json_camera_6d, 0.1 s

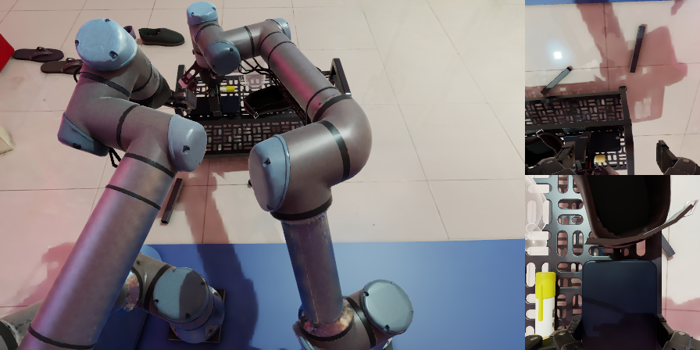R -147 -225 1045, 0 56 83, 7 83 -56, 79. L -223 -159 773, 3 10 99, -100 -3 3, 87. Camera 985, 0 -56 -83
{"right": {"position": [-0.147, -0.225, 1.045], "rotation": [0.998, -0.057, 0.035, 0.067, 0.826, -0.559], "gripper": 0.079}, "left": {"position": [-0.223, -0.159, 0.773], "rotation": [-0.028, 0.995, -0.096, -0.999, -0.026, 0.028], "gripper": 0.087}}

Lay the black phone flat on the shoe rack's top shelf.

{"right": {"position": [-0.146, -0.223, 1.049], "rotation": [0.998, -0.057, 0.034, 0.067, 0.825, -0.561], "gripper": 0.039}, "left": {"position": [-0.223, -0.159, 0.773], "rotation": [-0.028, 0.995, -0.096, -0.999, -0.026, 0.028], "gripper": 0.088}}
